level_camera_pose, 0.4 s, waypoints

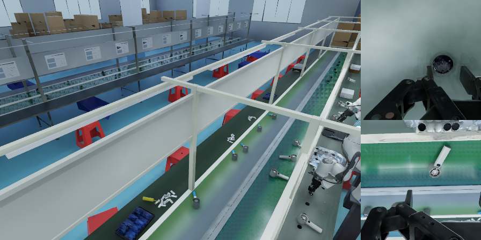R 1542 1057 1830, -36 89 27, -64 -2 -77, 88. L 1106 1418 1273, -4 100 2, -88 -3 -47, 42. Camera 1449, 0 49 87, 100 0 0
R885764708464589527436498423088 L777854568496600502412497453042

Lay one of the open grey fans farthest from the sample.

L783846585504599514411510456085
